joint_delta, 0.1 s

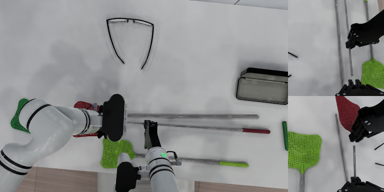R joints 59 109 -154 -93 -155 -73 195, 329 3 70, 43 17 -89, 90 -14 41, 4. L joints -59 -98 119 53 105 83 -122, 338 108 93, -16 -22 -96, -99 6 15, 11. Camera 454 -5 860, -5 2 -100, 1 -100 -2

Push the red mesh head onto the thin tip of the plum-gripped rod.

R501500499500501501501496 L485493504487505502496489
